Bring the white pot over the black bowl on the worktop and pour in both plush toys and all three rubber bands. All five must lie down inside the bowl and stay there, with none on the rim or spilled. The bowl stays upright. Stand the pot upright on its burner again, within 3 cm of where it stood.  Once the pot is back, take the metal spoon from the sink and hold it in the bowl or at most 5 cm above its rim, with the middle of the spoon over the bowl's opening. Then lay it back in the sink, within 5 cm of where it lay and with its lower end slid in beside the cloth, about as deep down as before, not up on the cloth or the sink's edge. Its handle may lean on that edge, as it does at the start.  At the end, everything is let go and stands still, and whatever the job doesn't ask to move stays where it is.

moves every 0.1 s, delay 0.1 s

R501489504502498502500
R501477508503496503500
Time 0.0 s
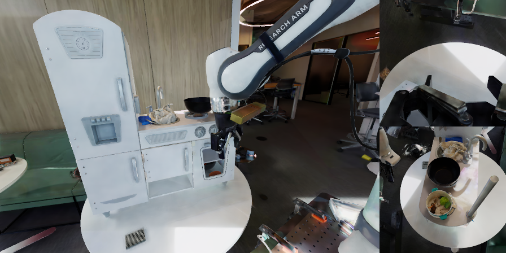C518 R536570373515599500423511437089e610451305

R503461515506494506500
R505447519508492508500
R508436522509490509500
R510430521510489510500
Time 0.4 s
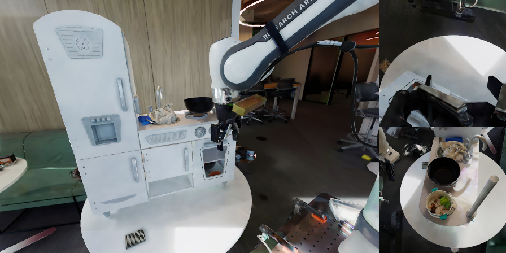C518 R535561378509599505426510434089e613452301

R511427520510488510500
R512427519509488510500
R511428518509488509500
R510429518509488509500
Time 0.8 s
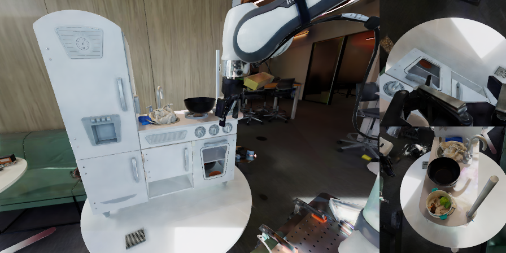C518 R536541386497599517432510427089e622453292

R509430517509488509500
R509431518508488509500
R509431518508488509500
R508432518508487509500
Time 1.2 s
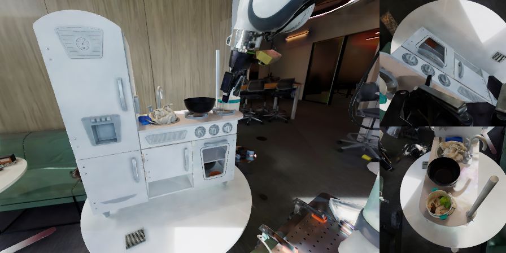C518 R538520393485595526439512422089e629456287

R507432518508487509500
R506432517508487510500
R505434517507487510500
R504435517507487510500
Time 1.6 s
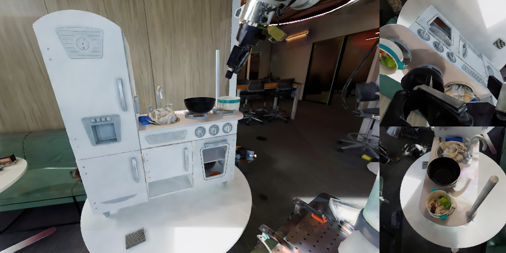C518 R540500400472590534446515417089e633457286

R502455510504491507500
R500474504501494504500
R499489498499496501500
R498496496499496500500
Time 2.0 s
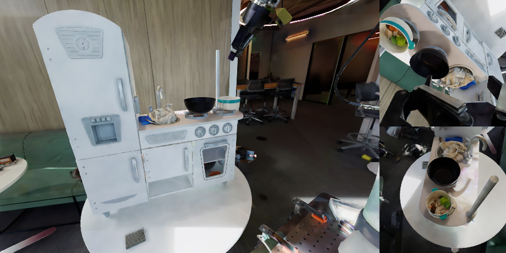C518 R541487405464586537451516414089e636458287

R498498497499497500500
R499498497498497500500
R500498498
R500498499
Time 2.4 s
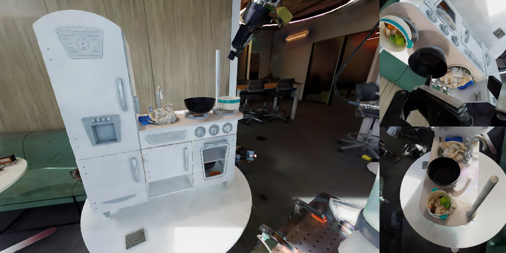C518 R541487404463586536453516413089e636458287

hold
hold
hold
hold
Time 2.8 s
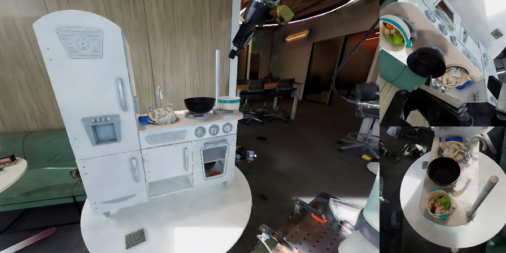C518 R541486404463586534454515413089e636457288

hold
hold
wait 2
R502504507499499496500
R503509515498497492500
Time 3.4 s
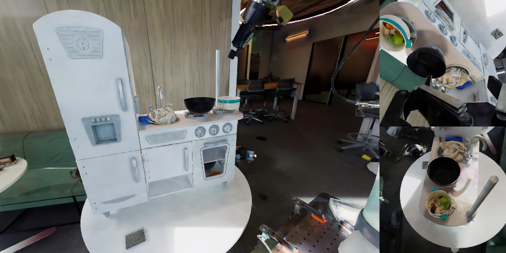C518 R541487404463586534454515412089e635457289

R505514527497495486489
R506519537496493481489
R507522546495492476484
R507523551495491474492
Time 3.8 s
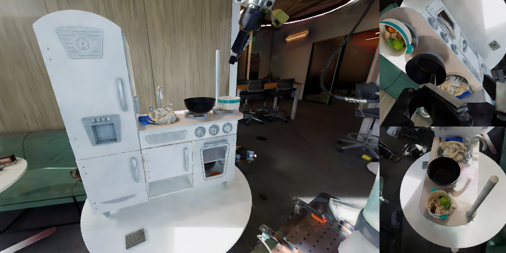C518 R543491408471592528461515409077e630455295

R504515542497494480494
R505515542497494480492
R508515543497493478492
R508509534498495482494
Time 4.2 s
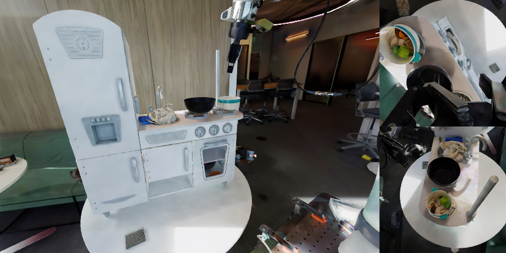C518 R544498419488597520472516405064e619451308

R508511538498494481493
R509514541497493478493
R512517545496492475488
R511520549496491473494
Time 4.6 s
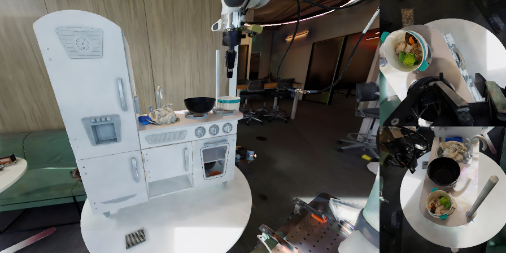C518 R546502427505599515483516403054e609452319

R510522550496491473487
R510522550495491473494
R510521545495491473490
R509518540496491475500
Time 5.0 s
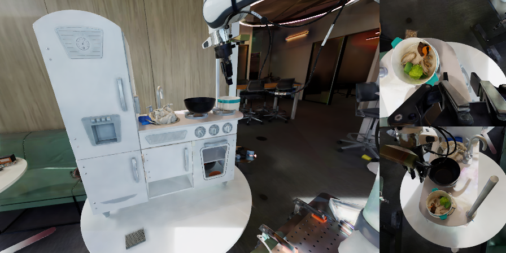C518 R549511439529595510497511401041e597456333

R506511531498493480495
R506509523499494483500
R506506517499494484500
R507505513500494485500
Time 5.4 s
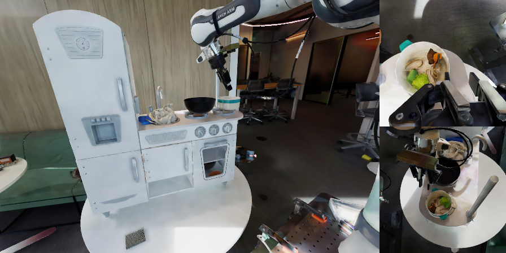C518 R552517446546588507506505400037e587462344

R507504511500495487500
R506504509500496489500
R506503508501497490500
R506502508501497490500
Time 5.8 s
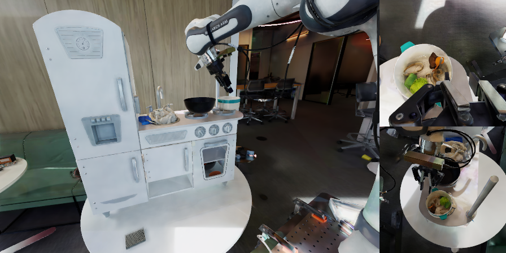C518 R553520448555583507511501401037e583465346

R506502507501496490500
R505502506501496491500
R504500506502497494500
R503497505502498496500
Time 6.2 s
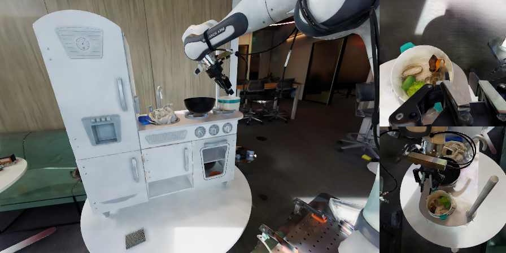C518 R554523448561579507514498401037e582467348

R503495505503499497500
R503494505503499497500
R503494505503499497500
R503495505503499497500
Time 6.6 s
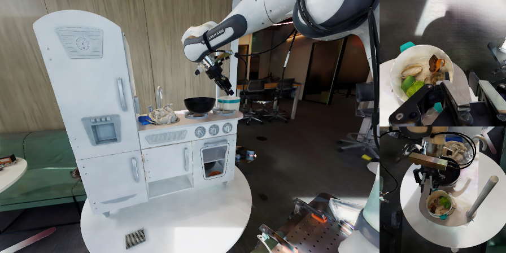C518 R555523449562578507515498401037e581467348

R501496503503500498500
R500498502
hold
hold
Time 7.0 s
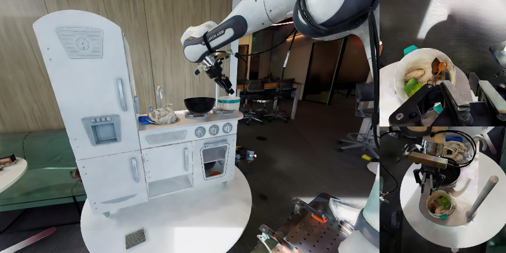C518 R555522449564577510516499401037e581467348

hold
hold
R506509501
R510517502
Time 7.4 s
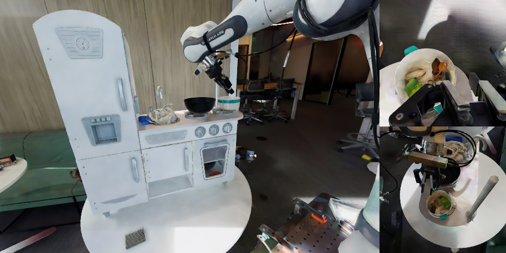C518 R555521450564576510516500401037e581467348

R511518502
R510521502
R508521502
R507520501
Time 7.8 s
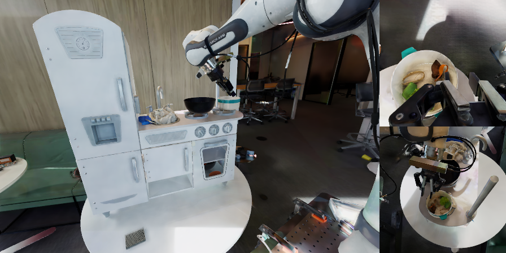C518 R558525450564576508514499401037e582467348

R506518500
R505514499
R505512499
R504511498
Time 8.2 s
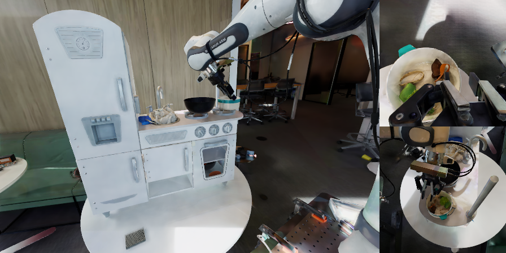C518 R559530451565576508514499401037e582467349

R505512498
R505512498
R505510498
R504507498501498501463
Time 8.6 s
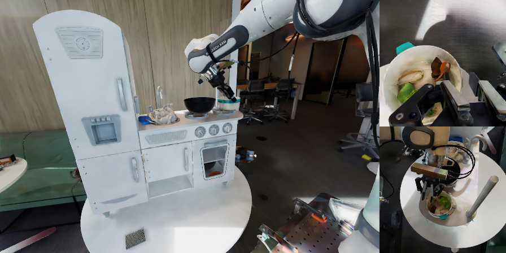C518 R560533451565576508514499401037e582467349

R504504498501498502463
R503503498501498502466
R503502498501499502476
R503502497501499502487
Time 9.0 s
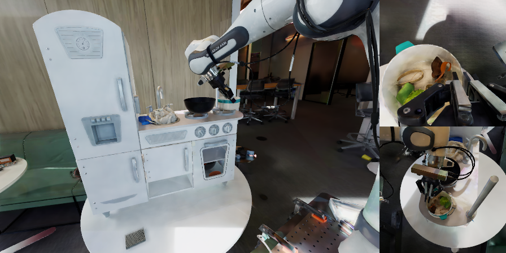C518 R560533451565576509514499401009e582467349

R503502497501499501494
R503502497500499501494
R502502497500500500494
R501502498
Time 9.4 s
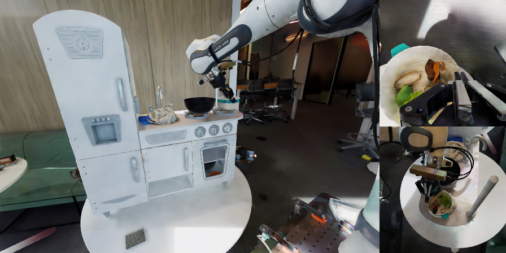C518 R560534451563577510516500401006e584466347

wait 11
R499495501
R499489501
R499468501499500503494
R498447501499500506494
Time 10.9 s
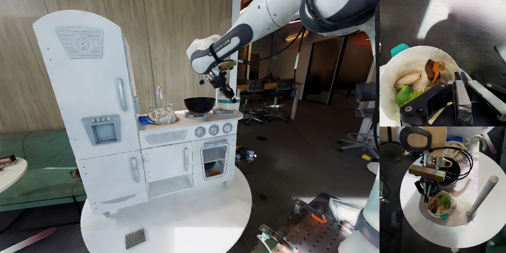C518 R561533450563577510515500401006e584465347

R490430497497498514494
R483422493495496521494
R473432487494494524494
R466446483494492523494
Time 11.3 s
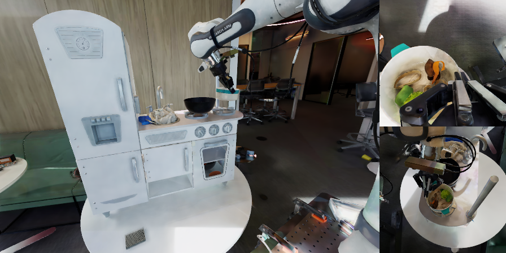C518 R557519450554583510515502401006e586464346

R464462482494491520494
R460475481493490518494
R458481481493489517494
R458483482493489517494
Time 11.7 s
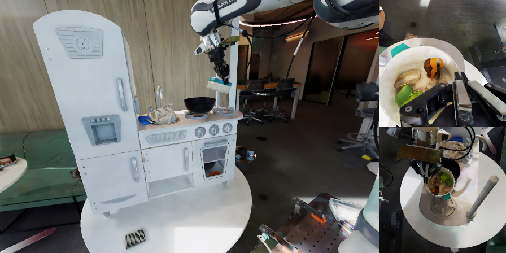C518 R546510446536593509521501402006e588462343

R457484483494489518494
R456484484494488519494
R457484486495488519494
R456485486495488520494
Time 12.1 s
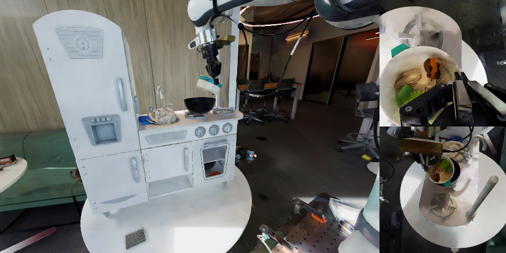C518 R533509440521598505528498404006e588462343

R456485486494488521494
R462486487495488519494
R466487490495489518494
R471488492495490518494
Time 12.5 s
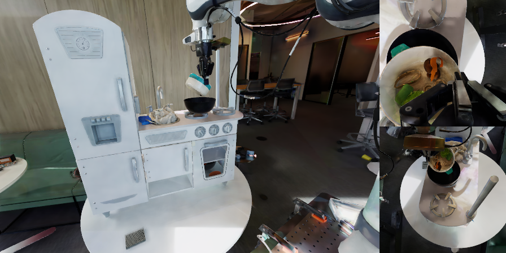C518 R520509435504600499536498407006e588462343

R474489493495491517494
R479490495496491515494
R482492496496492514494
R484493497496493514494
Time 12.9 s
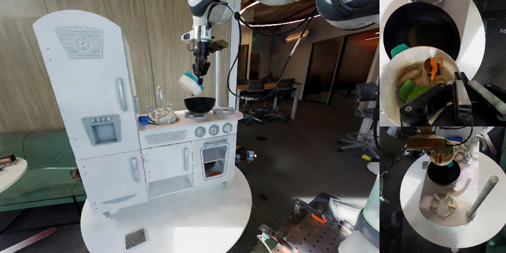C518 R512509432491599493541497409006e589462344

R486494498496493514494
R488494499497493514494
R489494500498494513494
R492495500496494515494
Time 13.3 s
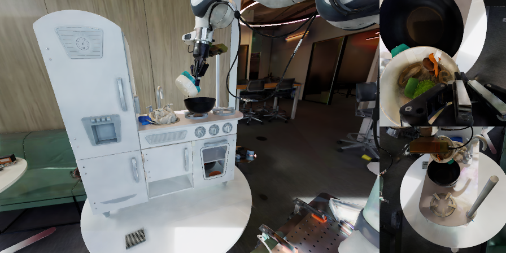C518 R509510431482598488544497410006e590462344

R494495500495495517494
R497494501497495515494
R499492502499496511494
R499489499501496507494
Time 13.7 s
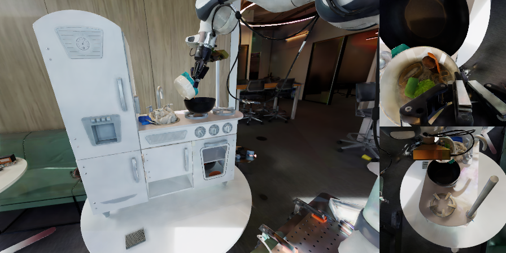C518 R507512432472594481545496411006e591462345

R497487497502496506494
R497486497503496506494
R498486498503496505494
R501488498502497504494
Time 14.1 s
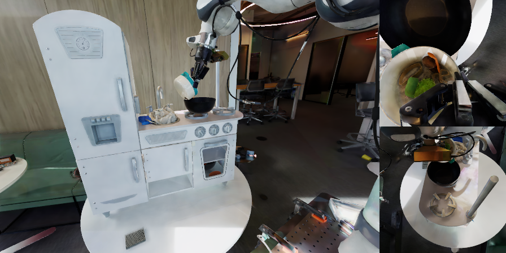C518 R507511432469593481546497411006e592462345

R502491498501498503494
R501496499
hold
R499502500
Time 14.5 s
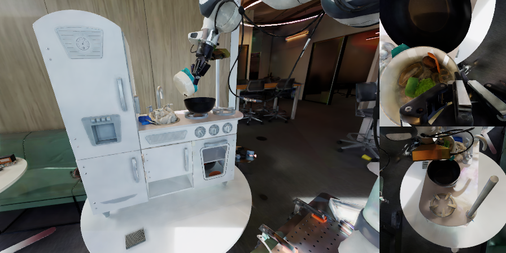C518 R507508431467593482548500412006e593461344

R499502501
hold
hold
hold
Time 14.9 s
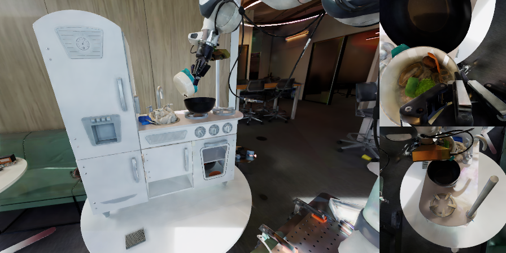C518 R507509431467592482548500413006e593461344

hold
R501501502498500503494
R502501503496500507494
R504503503494500512494
R507505504492500514494
R508506503491500515494
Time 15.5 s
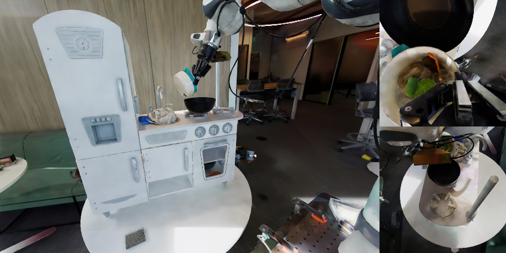C518 R507509432459589478548500412006e594461344

R509506502492500515494
R508506501492500515494
R507506500492500514494
R507506499492500514494
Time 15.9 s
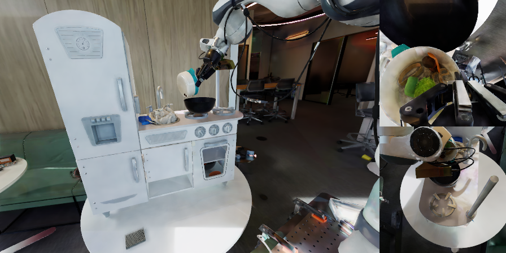C518 R509511434445578470548500412006e597461346

R507506499492499514494
R507505499492499514494
R508505499492498514494
R508503499491498514494
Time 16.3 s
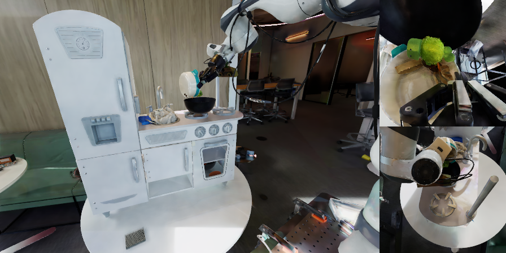C518 R511512435434567466546501411006e599461347

R508501499491497514494
R508500500491497515494
R508500500491497515494
R508501500491497515494
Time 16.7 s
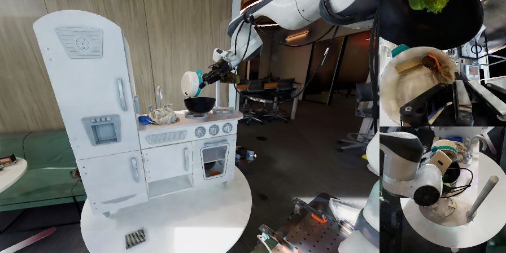C518 R513512436425553461546501411006e601462350

R508502500491497515494
R508503499491497515494
R507503499491497515494
R507504499491497516494
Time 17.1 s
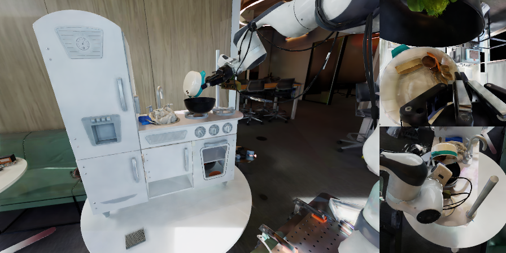C518 R515513437418538458546501411006e603464353

R507505499490496516494
R507505499491496516494
R507505499491496516494
R506505499492496515494
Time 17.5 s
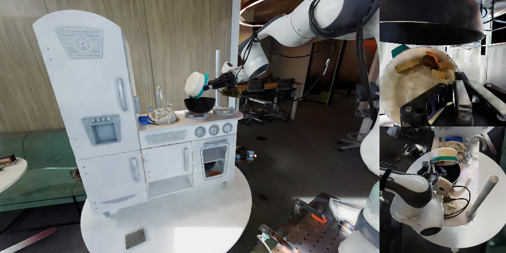C518 R518514438413521456545500411006e604466358

R505504498492496515494
R505504498492496515494
R504502497493496512494
R502500496496496508494
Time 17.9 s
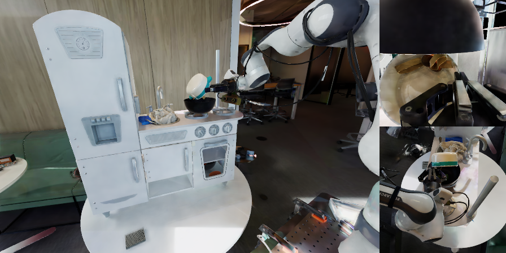C518 R519516439411506455545500411006e605470362

R501498495498496505494
R500495493499496503494
R499495493499496502494
R500495493499496502494
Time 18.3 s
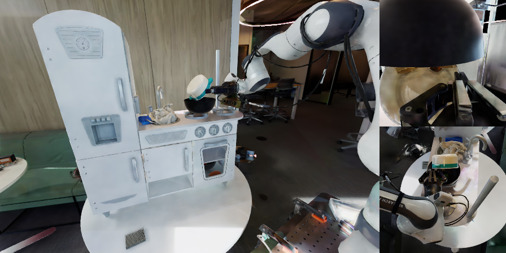C518 R520517440411501454546500411006e606471364

R500497496499497502494
R500498498
hold
hold
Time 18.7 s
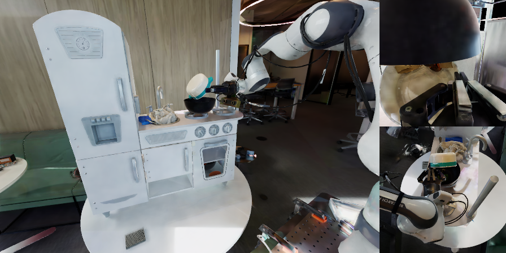C518 R520516438412499452548500412006e606471364

R500501502
R500501502
hold
hold
